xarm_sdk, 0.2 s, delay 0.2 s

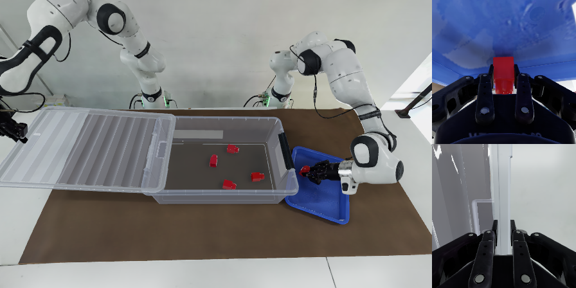R 537 -789 218, 2 -4 -100, -5 -100 3, 21. L 594 395 32, -42 -48 -77, 75 -66 0, 31. Camera 1050 -68 864, -60 4 -80, 3 100 3
right.set_servo_cartesian([536.9, -789.4, 217.5, 178.0, -1.0, -2.6])
right.set_gripper_position(197)
left.set_servo_cartesian([594.2, 394.5, 32.1, -179.8, 40.0, 49.2])
left.set_gripper_position(301)

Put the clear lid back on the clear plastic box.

right.set_servo_cartesian([535.4, -784.8, 216.8, 178.1, -0.9, -2.2])
right.set_gripper_position(0)
left.set_servo_cartesian([592.8, 394.5, 31.6, -179.8, 40.0, 49.3])
left.set_gripper_position(2)
